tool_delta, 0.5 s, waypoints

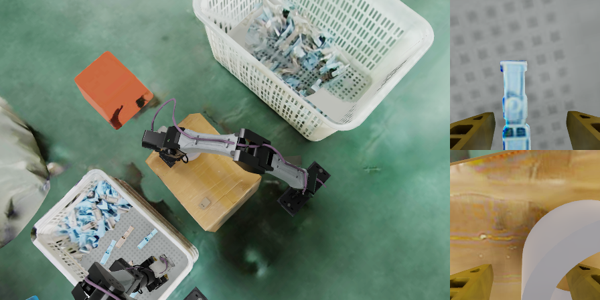R -177 1189 303, -10 99 12, 71 -1 71, 56. L -256 1388 -119, 30 94 18, 59 -4 -80, 56. Camera 1506, 0 97 26, 100 0 0

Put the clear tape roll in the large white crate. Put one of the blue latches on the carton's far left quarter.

R499502502500500500499 L498493501503498501499
